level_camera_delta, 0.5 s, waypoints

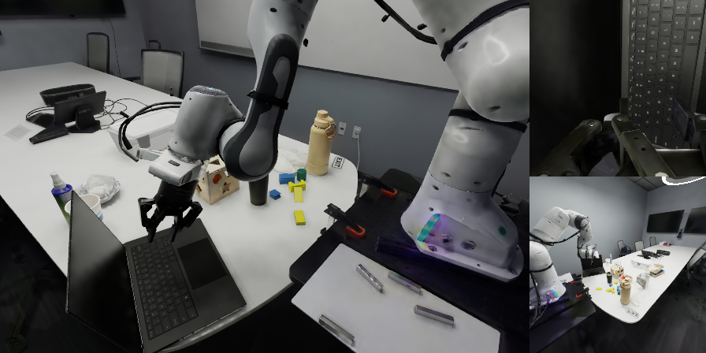R -229 451 439, -37 90 -23, 78 44 45, 44. Camera 605, 1 54 84, 100 -1 0

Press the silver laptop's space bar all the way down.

R517573505503501496456
